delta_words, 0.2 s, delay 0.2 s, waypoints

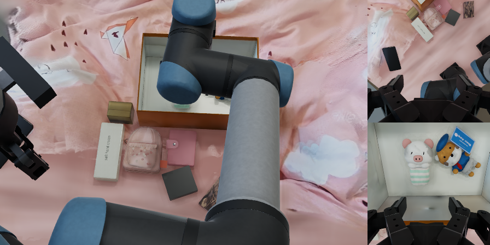R 16 940 411, -1 99 -10, 100 0 -7, 68. L -236 609 179, 0 100 0, 70 0 -71, 85. Camera 1071, 0 94 33, 100 0 0

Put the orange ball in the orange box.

R right 91 up 5 near 111 tipaway 11 cw 1 tipright 1 open 1 L up 1 near 1
